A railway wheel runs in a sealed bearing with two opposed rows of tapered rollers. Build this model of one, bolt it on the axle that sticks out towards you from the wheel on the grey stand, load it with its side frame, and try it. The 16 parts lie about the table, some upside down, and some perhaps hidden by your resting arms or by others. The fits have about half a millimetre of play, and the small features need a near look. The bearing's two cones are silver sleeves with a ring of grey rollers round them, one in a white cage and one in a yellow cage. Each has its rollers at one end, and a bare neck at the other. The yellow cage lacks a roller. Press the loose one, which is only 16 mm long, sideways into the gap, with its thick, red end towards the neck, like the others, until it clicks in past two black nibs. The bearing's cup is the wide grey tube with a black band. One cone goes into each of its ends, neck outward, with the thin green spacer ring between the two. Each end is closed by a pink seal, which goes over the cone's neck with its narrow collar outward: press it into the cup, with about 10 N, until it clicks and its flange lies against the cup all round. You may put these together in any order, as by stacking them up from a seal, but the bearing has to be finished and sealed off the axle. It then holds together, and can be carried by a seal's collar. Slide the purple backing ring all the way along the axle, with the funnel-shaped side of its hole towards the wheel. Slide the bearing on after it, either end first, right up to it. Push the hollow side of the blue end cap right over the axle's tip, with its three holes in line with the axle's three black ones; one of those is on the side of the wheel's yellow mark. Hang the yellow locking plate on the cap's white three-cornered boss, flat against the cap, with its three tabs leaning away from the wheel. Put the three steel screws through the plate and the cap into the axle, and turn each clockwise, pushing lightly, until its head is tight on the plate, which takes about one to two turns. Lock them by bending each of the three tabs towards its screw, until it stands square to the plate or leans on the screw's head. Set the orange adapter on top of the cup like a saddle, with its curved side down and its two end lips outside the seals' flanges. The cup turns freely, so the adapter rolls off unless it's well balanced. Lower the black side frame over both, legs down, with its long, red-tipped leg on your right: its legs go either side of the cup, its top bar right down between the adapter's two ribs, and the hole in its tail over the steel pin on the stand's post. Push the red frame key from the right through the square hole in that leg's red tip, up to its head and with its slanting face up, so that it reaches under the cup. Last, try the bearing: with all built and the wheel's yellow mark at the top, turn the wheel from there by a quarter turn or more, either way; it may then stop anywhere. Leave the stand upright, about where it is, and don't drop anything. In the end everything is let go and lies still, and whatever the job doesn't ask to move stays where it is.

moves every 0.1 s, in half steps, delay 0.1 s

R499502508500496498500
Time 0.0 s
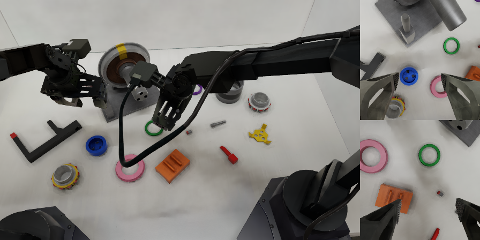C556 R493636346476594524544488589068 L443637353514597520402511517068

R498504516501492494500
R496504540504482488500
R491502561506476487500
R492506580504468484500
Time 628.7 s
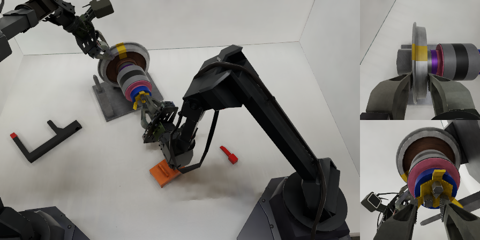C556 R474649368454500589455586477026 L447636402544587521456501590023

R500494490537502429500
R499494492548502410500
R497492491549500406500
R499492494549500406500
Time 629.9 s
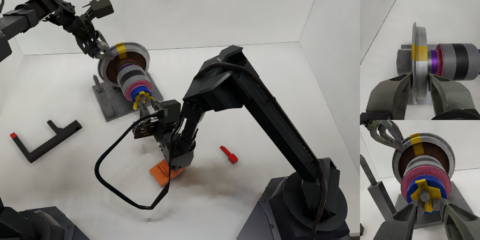C556 R475649368454500589588511545026 L447636402544587521456501590023

R497492493511498479500
R497490493
R497490493
R499490494
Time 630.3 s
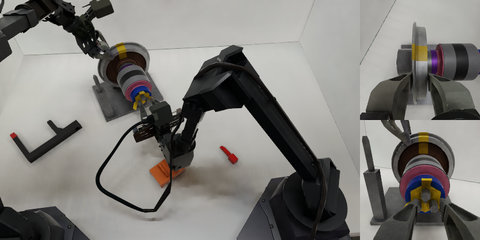C556 R475649368454500589589501546026 L447636402544587521456501590023

R499490494
R497492495
R496496497
hold
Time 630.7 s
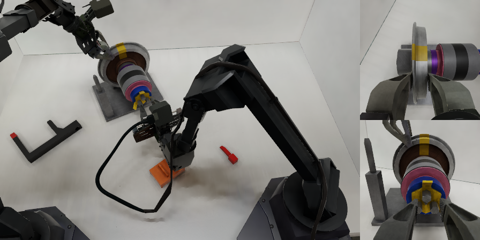C556 R475648367454500589589501546026 L447636402544587521456501590023

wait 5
R500498500497502504500
R498498498497502506500
R495496503497502506500
R492496511497500506500
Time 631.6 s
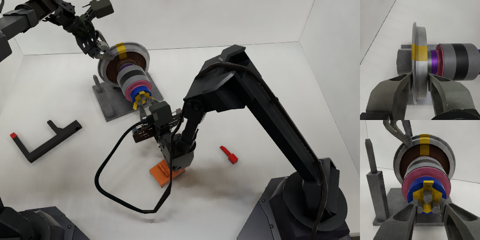C556 R474648367454500589589502546026 L447636402544587521456501590023

R492496513497500506500
R491492519499502506500
R492494523499504506500
R495494519501504506500
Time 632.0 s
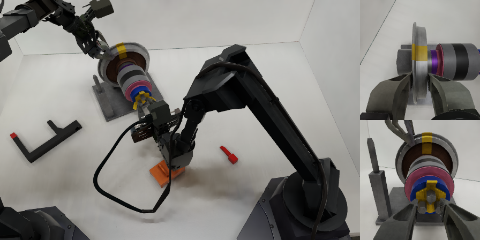C556 R473649367453501588588503547026 L447636402544587521456501590023

R498494516
R500496512
R500498510
R500498510
R500496512
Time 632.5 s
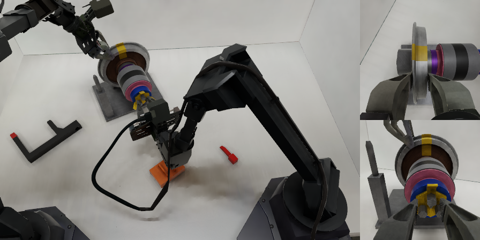C556 R472648368453500589588504546026 L447636402544587521456501590023

R501500508
R501502504
R500504500
hold
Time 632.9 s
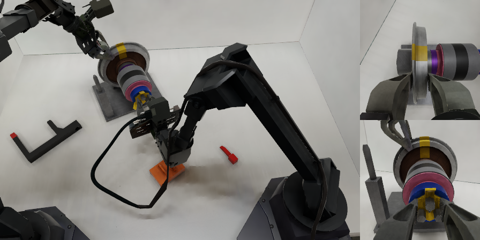C556 R473647370455499589589505545026 L447636402544587521456501590023

hold
R500506498
R500504498
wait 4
R500502500498498498475
R500502500498498498475
R498502498500498500488
R498498498500498500490
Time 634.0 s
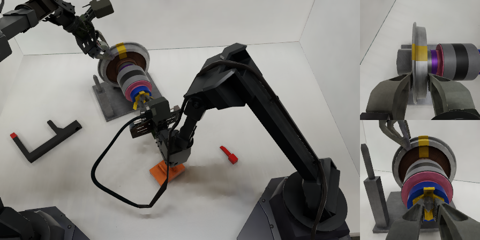C556 R473648370455499589589505545011 L447636402544587521456501590023

R498502498500498498490
R500502498500498498490
R498500500
R496500501
R498500502480498539490
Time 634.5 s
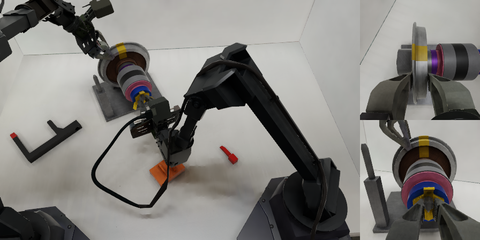C556 R473648370455499589589505545011 L447636402544587521456501590023

R498500500460498579490
R496500499469498560490
R495500503488498523490
R495498503479498543490
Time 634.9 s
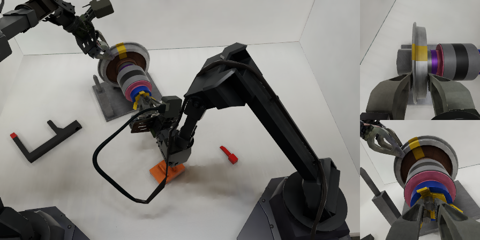C556 R473648370455500589581541541011 L447636402544587521456501590023

R496500501460496579490
R494500501471498558490
R492498501488498523490
R496498501
